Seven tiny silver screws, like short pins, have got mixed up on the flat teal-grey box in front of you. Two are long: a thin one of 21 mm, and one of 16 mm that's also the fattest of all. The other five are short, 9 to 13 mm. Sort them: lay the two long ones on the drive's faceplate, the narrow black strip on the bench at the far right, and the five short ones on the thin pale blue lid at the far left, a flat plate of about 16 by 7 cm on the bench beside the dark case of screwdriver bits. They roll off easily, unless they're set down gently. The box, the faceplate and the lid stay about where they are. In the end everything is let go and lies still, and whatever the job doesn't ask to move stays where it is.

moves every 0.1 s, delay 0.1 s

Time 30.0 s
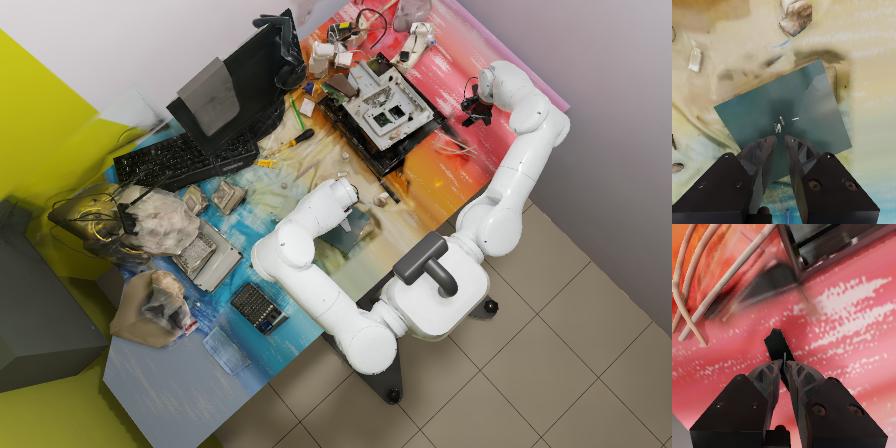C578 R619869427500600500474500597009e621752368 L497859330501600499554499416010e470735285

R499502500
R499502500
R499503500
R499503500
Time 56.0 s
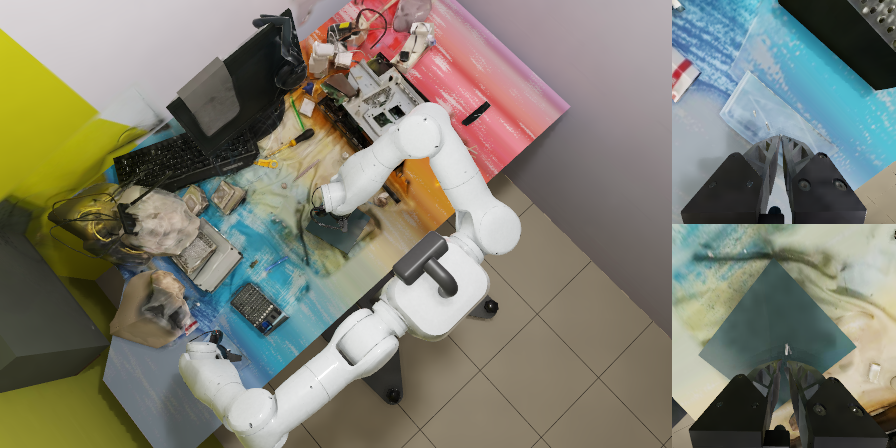C578 R501860333500600500481500598009e548737357 L409869220501600500600499493001e459747197

R499509499 L500503500
R499507500 L500502500
R500505500e494498495
R500503500e495496494
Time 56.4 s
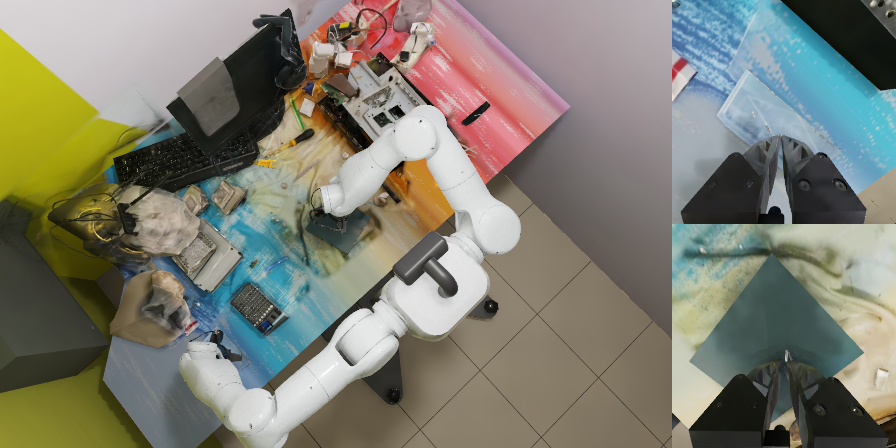C578 R501863333500600500481500598009e546739356 L409870221501600500600499493001e458748196

hold
R499500501
R498500500
R496500500
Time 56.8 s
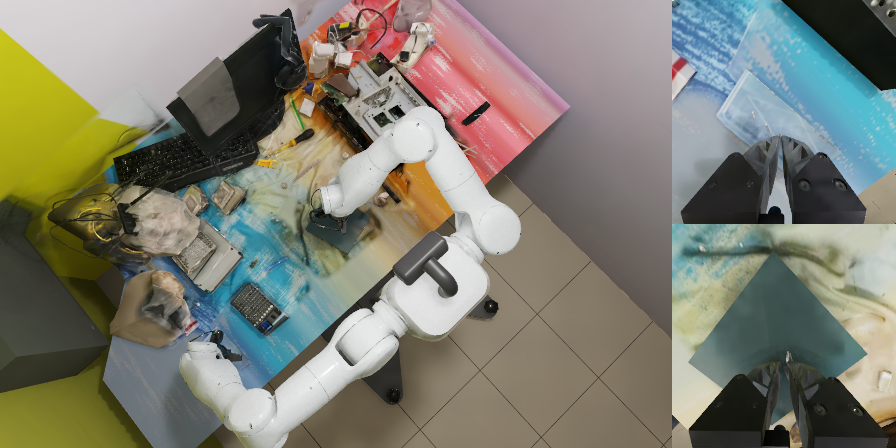C578 R501864333500600500480500598009e545738355 L409871221501600500600499493001e458748196

R495500500
R496500498
R496501498e494498494
R497501498e495497494
